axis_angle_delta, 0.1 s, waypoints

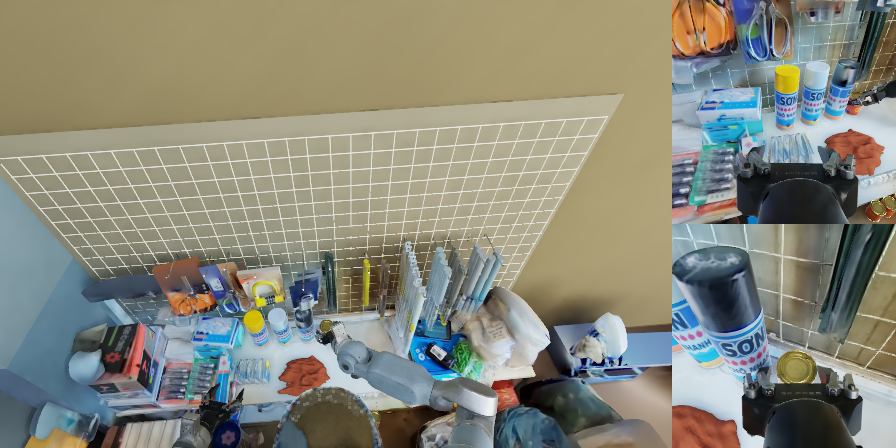R 609 10 56, 72 28 -64, 39 -92 3, 69. L 370 314 171, 82 -21 -54, -26 -96 -2, 80. Camera -55 -17 1283, 70 -3 -71, -8 -100 -3

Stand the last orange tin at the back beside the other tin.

right position: 0.0 -0.2 0.0; rotation: -0.48 0.88 -0.01 0.5; gripper: 7.0
left position: 0.0 0.0 0.0; rotation: -0.72 0.06 0.69 0.1; gripper: 8.0
